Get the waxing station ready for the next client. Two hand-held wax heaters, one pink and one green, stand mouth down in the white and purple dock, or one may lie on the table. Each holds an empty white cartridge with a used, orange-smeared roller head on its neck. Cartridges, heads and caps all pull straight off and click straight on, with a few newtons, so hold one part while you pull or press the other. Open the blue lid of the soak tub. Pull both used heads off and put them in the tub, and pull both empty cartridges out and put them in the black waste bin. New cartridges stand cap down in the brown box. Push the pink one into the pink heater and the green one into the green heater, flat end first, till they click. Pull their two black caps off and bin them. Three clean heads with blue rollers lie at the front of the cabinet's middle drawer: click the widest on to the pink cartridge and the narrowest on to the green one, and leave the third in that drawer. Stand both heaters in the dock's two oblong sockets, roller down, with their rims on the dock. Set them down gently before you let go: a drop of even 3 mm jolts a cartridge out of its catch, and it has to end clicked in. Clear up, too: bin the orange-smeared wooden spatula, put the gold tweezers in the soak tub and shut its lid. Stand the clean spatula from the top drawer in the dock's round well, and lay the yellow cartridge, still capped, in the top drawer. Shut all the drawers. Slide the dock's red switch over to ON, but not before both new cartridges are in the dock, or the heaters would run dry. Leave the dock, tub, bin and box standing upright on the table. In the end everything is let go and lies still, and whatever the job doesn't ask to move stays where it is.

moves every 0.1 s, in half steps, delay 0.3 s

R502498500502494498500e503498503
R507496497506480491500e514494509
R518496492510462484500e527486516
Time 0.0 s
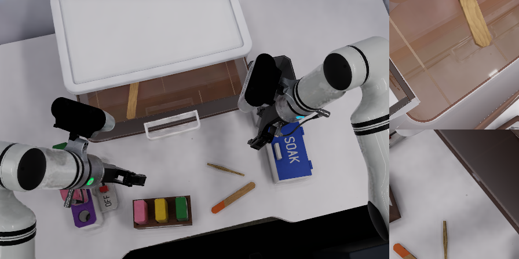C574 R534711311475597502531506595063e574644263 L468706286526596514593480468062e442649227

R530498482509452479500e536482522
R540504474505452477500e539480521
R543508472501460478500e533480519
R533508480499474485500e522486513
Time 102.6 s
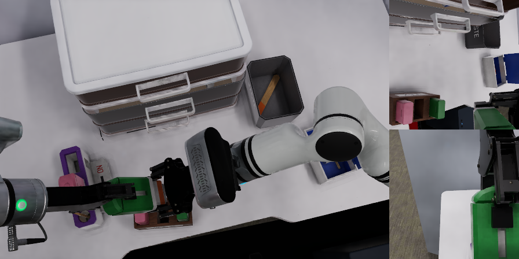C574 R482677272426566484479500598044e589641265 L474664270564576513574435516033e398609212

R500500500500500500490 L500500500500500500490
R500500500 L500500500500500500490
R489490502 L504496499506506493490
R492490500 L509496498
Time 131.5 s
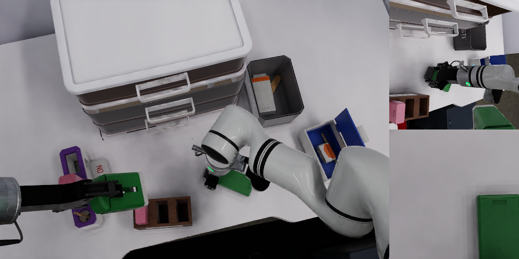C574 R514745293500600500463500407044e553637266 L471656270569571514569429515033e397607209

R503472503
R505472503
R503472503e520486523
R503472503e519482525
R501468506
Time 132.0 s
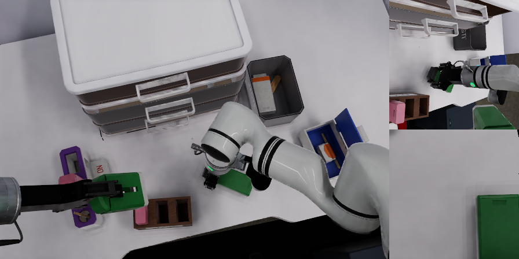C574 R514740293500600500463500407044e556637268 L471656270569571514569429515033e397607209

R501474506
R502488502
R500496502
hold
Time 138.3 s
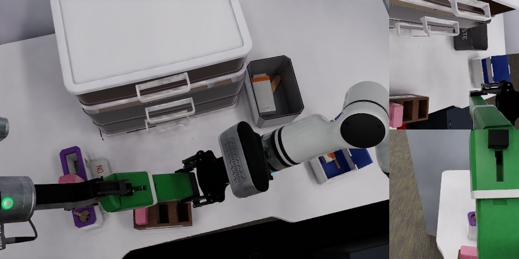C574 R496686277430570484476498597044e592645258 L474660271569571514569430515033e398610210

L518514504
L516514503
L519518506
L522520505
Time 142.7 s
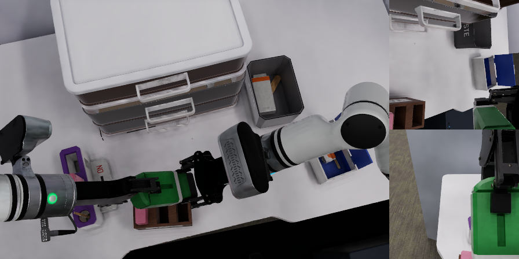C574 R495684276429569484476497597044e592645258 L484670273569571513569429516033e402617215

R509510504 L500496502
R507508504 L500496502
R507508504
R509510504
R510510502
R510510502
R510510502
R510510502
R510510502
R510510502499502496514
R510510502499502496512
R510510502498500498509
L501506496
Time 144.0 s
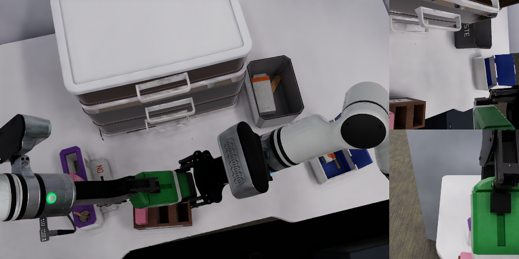C574 R495684276429568484476497597044e591645258 L483669273569571513569430516033e401617215

L501504496
R498498502 L500504498
hold
R500504500500502498500
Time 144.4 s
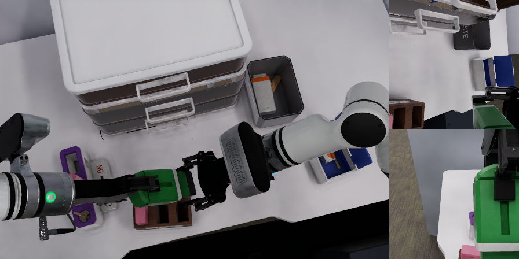C574 R497686277430570484476498597054e592645258 L483669273569571514569429516033e401616215

R504512501
R502508498498500498460
R500504498498500500460
R498500498500498500460
R498500498500498500460
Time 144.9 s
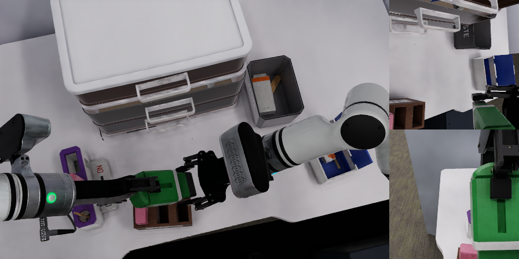C574 R497687277431570485477499597049e592645258 L483669273569571514569430516033e401616215

R498500500500500500460
R500502498 L492492498
L484484497
R502502500 L480480496
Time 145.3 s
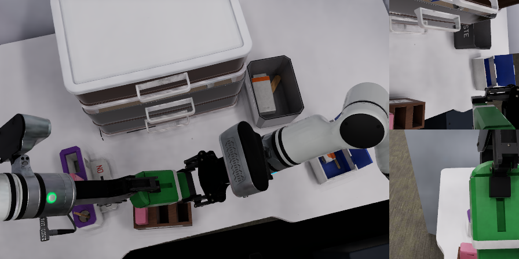C574 R497687277431571485477499597043e592645258 L483669273569571514569430516033e401616215

R502502500 L482484496
R502504500 L484486497
R502504500 L486486497
L486488497
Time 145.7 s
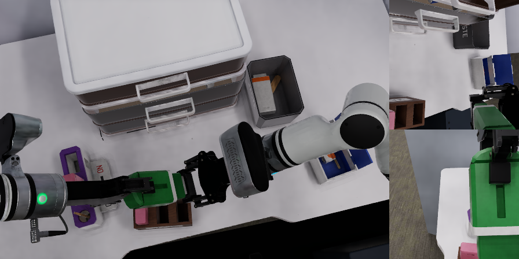C574 R497687277431571485477499597043e592645257 L481666272569571513569429515033e400615214

R502502500 L486490497
R506490501 L486484499
R512480503 L484478499
R514474503 L482474496
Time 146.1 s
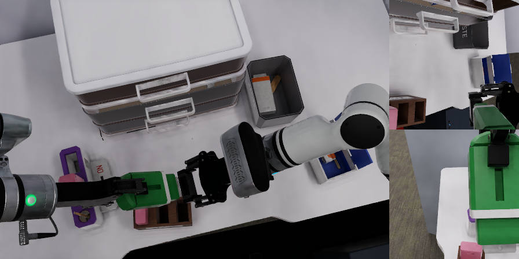C574 R497688277431571485477499597043e592645257 L479664272569571513569429515033e400613213

R512474503 L482474496
R508484502 L488484497
R504494501 L494494499
hold
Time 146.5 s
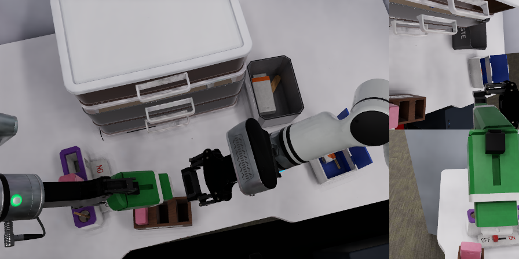C574 R499684277431570485478499597043e594644258 L476660271569571513569429515033e399610212

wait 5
R504514511501500494490e496496507
R519554543506504481490e494490519
R549602584514510462490e489480532
R584628624524514446490e484470544
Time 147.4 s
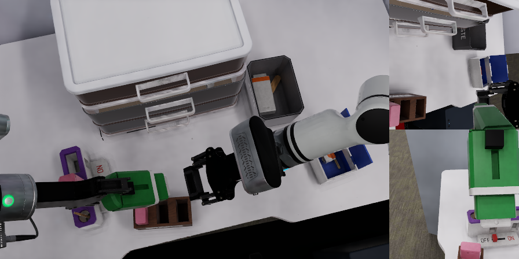C574 R500683278431571485477499597043e594643260 L475658271569571513569430516033e398609211

R620628655534514436490e478462553
R652606680541512431490e476458552
R668564690545510432490e475456550
R662520680546506438490e477458542
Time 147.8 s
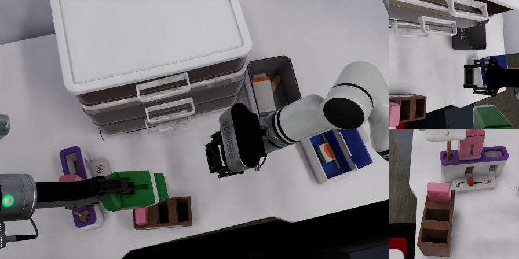C574 R514705297456590499483493598043e591639267 L475658271569571513569430516033e398609211

R630488649539502451490e479466532
R580480595525500471490e486478519
R528488539509500488490e492490509
R505498507
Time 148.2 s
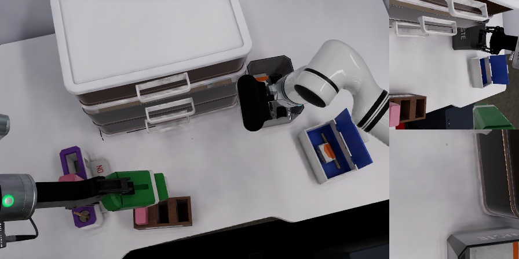C574 R547716333501595530481471594043e587631275 L475658271569571513569430516033e398609211

hold
hold
hold
R502508498 L492502500
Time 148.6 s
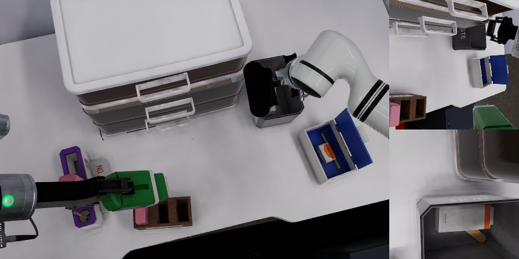C574 R553714342510593537478466592043e585628278 L475658271569571513569430516033e398609211

R502512500 L484504499
R500520500 L478504499
R500528498 L478504499
R500532498 L478504499
R500532498 L478504499
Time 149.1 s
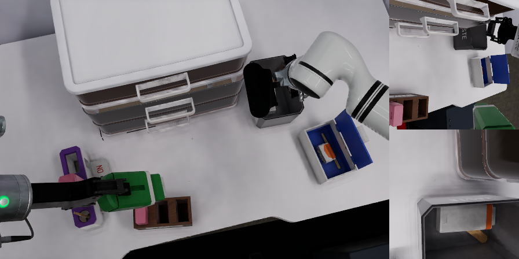C574 R554716342510593537478466592043e584629277 L473659271569571513569430515033e398609210

R500530498 L476504499
R500530498 L476506499
R500530498 L478506499
R500532498 L480504500
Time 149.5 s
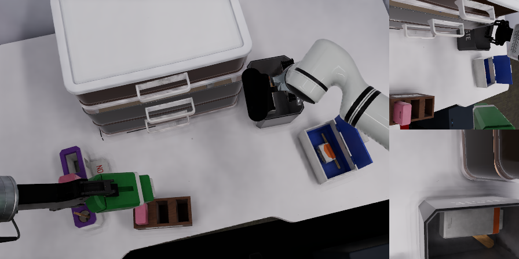C574 R554721342510593537478466592043e582631276 L468659270569571513569430515033e398609209

R498532500 L478502499
R498530500 L478504499502500500490
R496528499 L478504499
R498528500 L478504497
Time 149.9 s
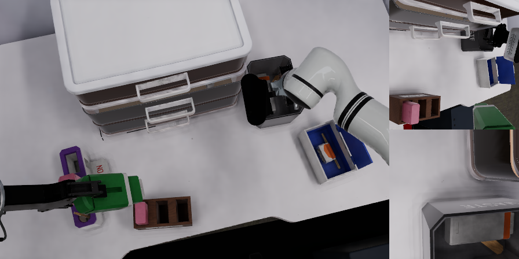C574 R554727341510593536478466592043e580633275 L464660270569571513569430515033e397609207

R498516500502500500514 L486502499
R498504500502500500512 L496502501
R498502500500498502510
hold
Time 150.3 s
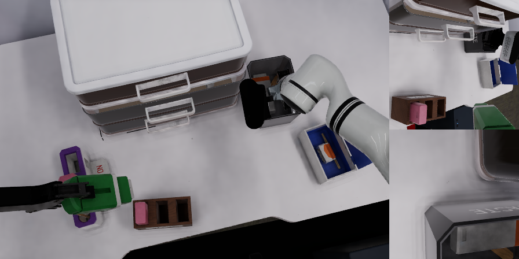C574 R554733342510592537478466592044e577634274 L460661270569571514569430514033e397609206

hold
hold
hold
R500488500 L492502498
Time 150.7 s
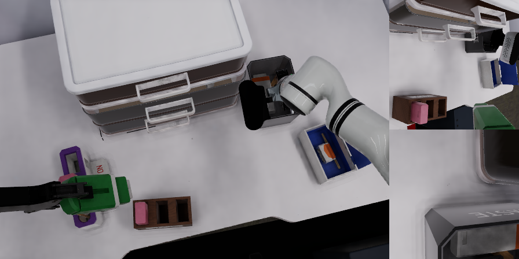C574 R553733341509592537478466591054e577634274 L459661270569571514569430515033e397609206

R500476500 L482504498
R500474500 L480504498
R502476500 L482502498
R502478500 L484502499
R500480500 L484502499
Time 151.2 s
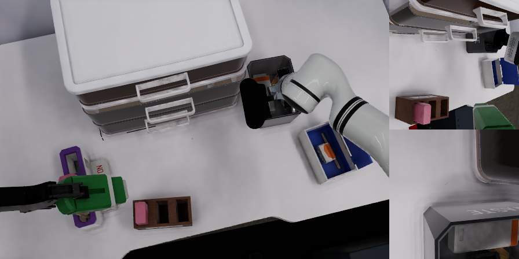C574 R553730342509592537478466591054e579634275 L457662270569571514570430514033e397609206

R500484498 L484502497
R500486498 L486500497
R500486498 L488500499
R500486500 L490500500
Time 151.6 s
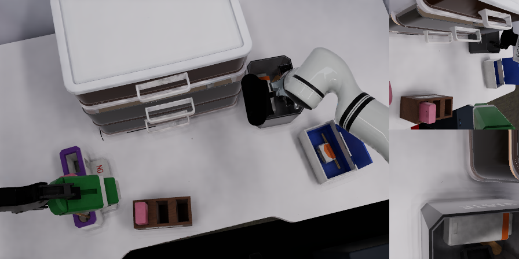C574 R553726342509592537478466591054e581632275 L454662270569571514569430514033e397609206

R500488500 L490500500
R500490500 L490500498
R498492500 L492500498
R498492498 L494500501
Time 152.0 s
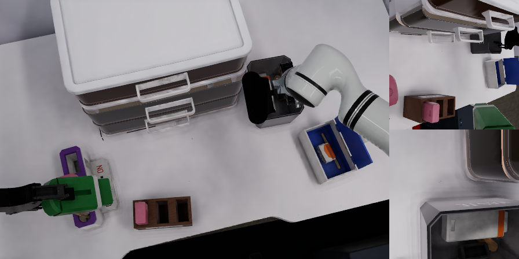C574 R554723342509592537478466591054e582632276 L452663269569571514569430515033e397609206

R498492500 L494500501
R500492500 L494500499
R500492500 L494500499
R498494500 L494500499
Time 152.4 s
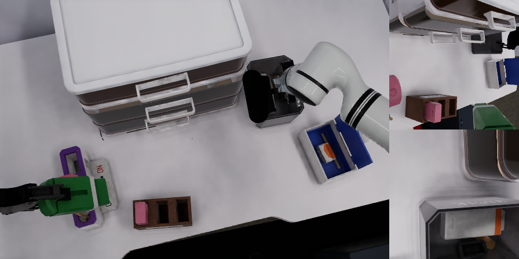C574 R554722342509592537478466591054e583631276 L450663269569571514569430515033e397609205

R498494498 L496500499
R498494498 L496500499
R498494500 L494500499
R500494498 L494498499
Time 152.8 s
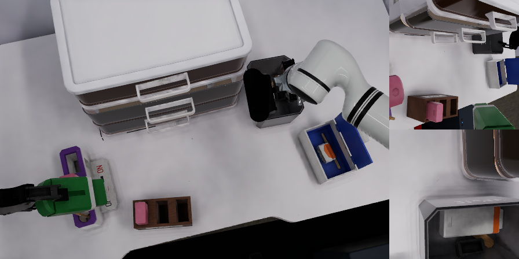C574 R554720342509592537478466591054e583631276 L449663269569571514569429515033e397609205

R498494500 L496498499
R498494500 L496500501
R500494500 L494500501
R498494500 L496500499
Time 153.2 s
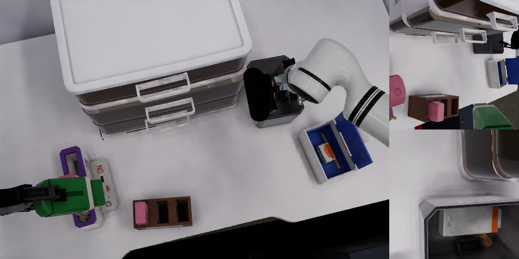C574 R554719342509592537478466591054e584630277 L449663269569571514569430515033e397609205

R498494500 L496500499
R496496499
hold
hold
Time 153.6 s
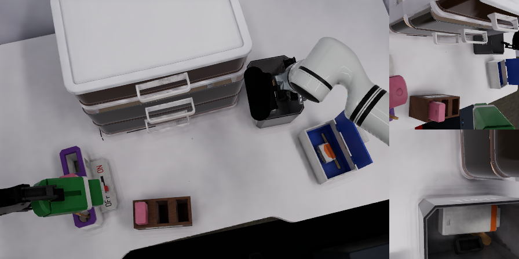C574 R554718342509592537478466591054e584630277 L448663269569571514569429515033e397608206

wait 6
R496500491499502506500e509502498
R482498471493506523500e534506487
R473490453488512538500e560510476
R474474451486512544500e573508467
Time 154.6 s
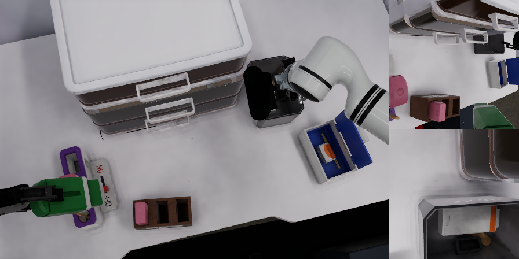C574 R553718341508593537478466591054e585630276 L447663269569571514569430515033e397608206

R480464459490510539500e567506465
R493472474495508525500e547504473
R503490488498504510500e523502487
R505500497
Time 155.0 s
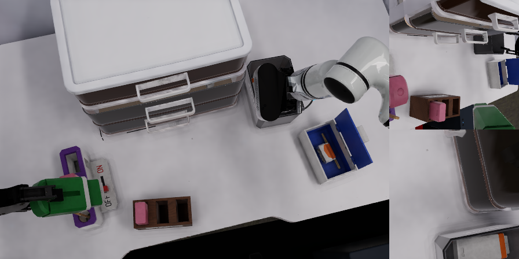C574 R546713333485594529493469595054e595631272 L447663269569571514569430515033e397608206

hold
hold
hold
hold
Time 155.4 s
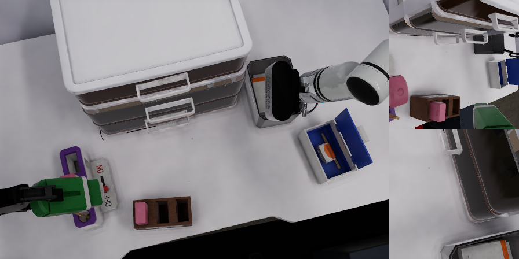C574 R545711330478593528498471596054e600632269 L447663269569571514569430515033e397608206

R471512482499496506500e497508495
R389532427493490523500e486522487
R294546347480484545500e471540475
R237530278469480559500e458552466
R339508355477488538500e472532478
R353482346476490538500e472530478
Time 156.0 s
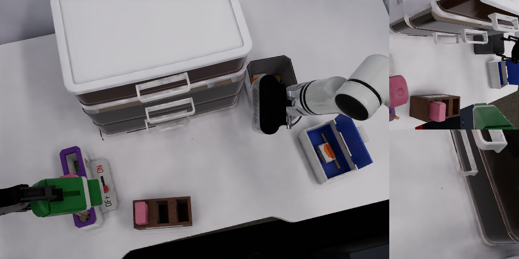C574 R530715320467591524497474596054e598634268 L447663269569571514569430515033e397608206

R343466317468494542500e469532473
R367458330470490536500e471528475
R448478440488496516500e488510489
R490496490
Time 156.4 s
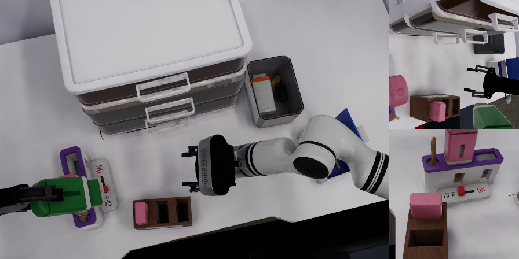C574 R492716283438579503495492600054e593641263 L447663269569571514569430515033e397608206

R502502500
hold
hold
hold
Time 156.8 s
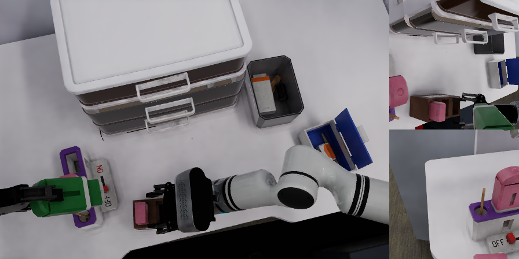C574 R480712269430571494492500600054e589645260 L447663269569571514569430515033e397608206

hold
R492510500500500500506
R484518499500500500506
R478520495
R475518495
R476518497
R476518497
R476518497e475496513
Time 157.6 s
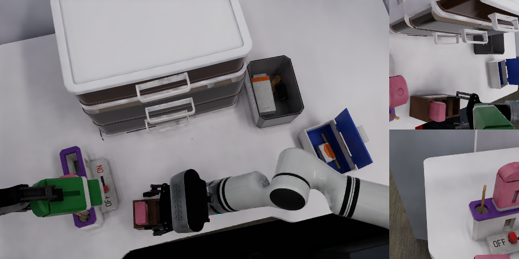C574 R478716269430571494492500600060e586645260 L447663269569571514569430515033e397608206

R485510495500500500460e485494513
R492500500500500500460
R498498502500500500460
R498498500500500500460
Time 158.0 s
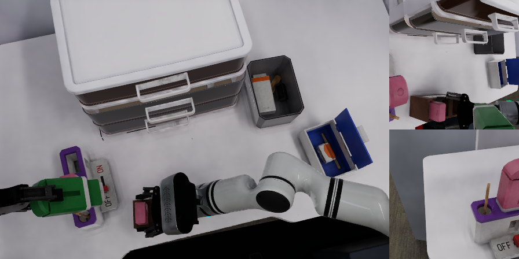C574 R474720268430571494492501600054e582646260 L447663269569571514569430515033e397608206

R498498500500500500460
R498498500500500500460
R498486500
R498474500
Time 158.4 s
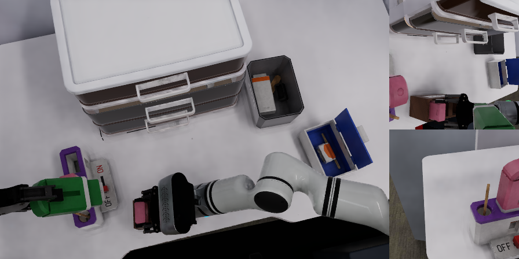C574 R473720268430571494492501600044e581646261 L447663269569571514569430515033e397608206

R498468502
R500470502
R500470502
R502470502e506484520
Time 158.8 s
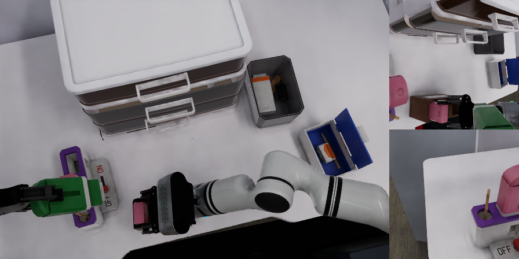C574 R473717267430571494492501600044e582645262 L447663269569571514569430515033e397608206

R501470504e506482522
R499476504
R500476502
R500474502
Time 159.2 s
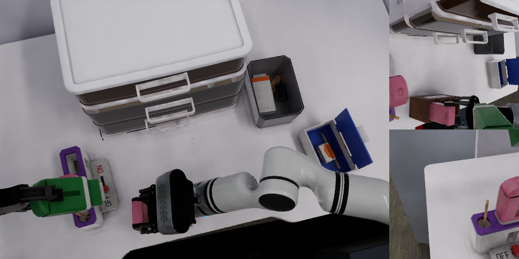C574 R473711267430571494492501600044e583643264 L447663269569571514569430515033e397608206

R499470504
R500470502
R500470502
R499470504
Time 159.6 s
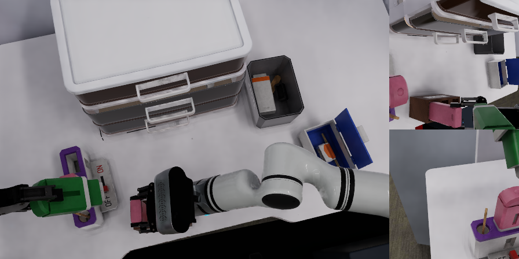C574 R473705267430571494492501600044e584641266 L447663269569571514569430515033e397608206

R501470504
R500476502
R500488502
R500496502
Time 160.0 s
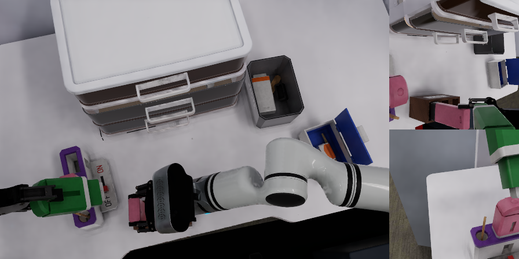C574 R473699268430571494492501600044e584640268 L447663269569571514569430515033e397608206

hold
hold
hold
R507496506494506501490e507502495
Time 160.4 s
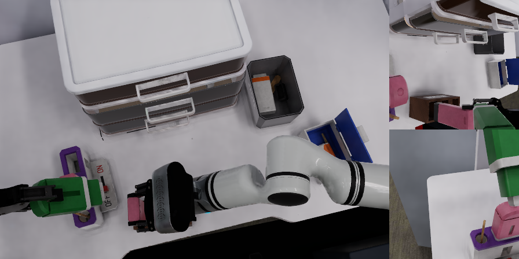C574 R473697268430571494492501600044e585639268 L447663269569571514569430515033e397608206

R524490513479524502490e529508482
R551488521459546501490e551516462
R576486527442560502490e569520443
R594486528434568502490e580520425
R608488523434572502490e580514413
R611490516438568501490e575506408
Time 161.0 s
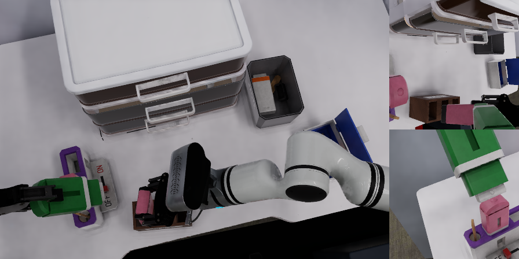C574 R479694271428569495515522596044e591641263 L447663269569571514569430515033e397608206

R605494506447558501490e562500413
R584496500459546501490e546496428
R552498495475528501490e528496455
R521500496490510500490e510498482
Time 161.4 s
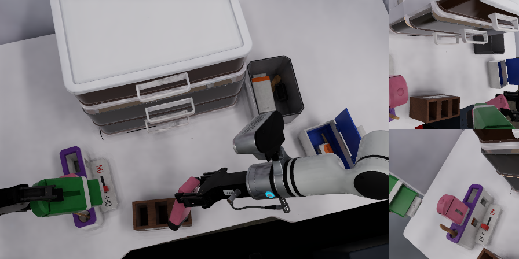C574 R500690276425566501555560558044e606644247 L447663269569571514569430515033e397608206

R505500497
hold
hold
hold
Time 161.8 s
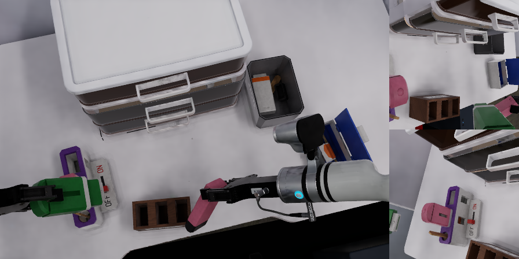C574 R509690276425567504563568538044e611643239 L447663269569571514569430515033e397608206

R500504500496504501490e499502496
R502508502487512501490e500502490
R505516505477524503490e500504482
R507522508468536507490e500506469
R512532509457546509490e500506461
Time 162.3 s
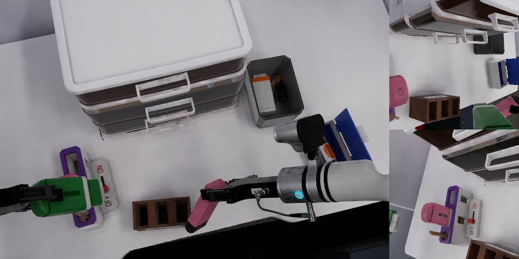C574 R509690276425566504563569535044e611643238 L447663269569571514569430515033e397608206

R516540510449554509490e499506457
R522546511444560513490e498506453
R528552510440566514490e495506448
R537562510436572513490e493504445
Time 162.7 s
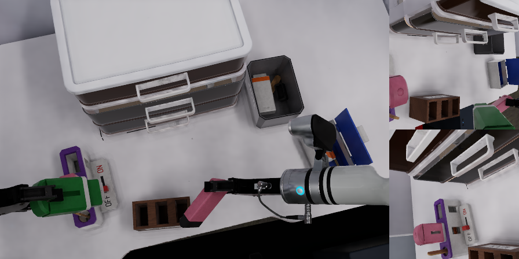C574 R511696278424564508564577496044e611644232 L447663269569571514569430515033e397608206

R542566505438572513490e491502445
R549570500438572513490e489500445
R554572495440572514490e487500446
R554570489444570513490e487498448
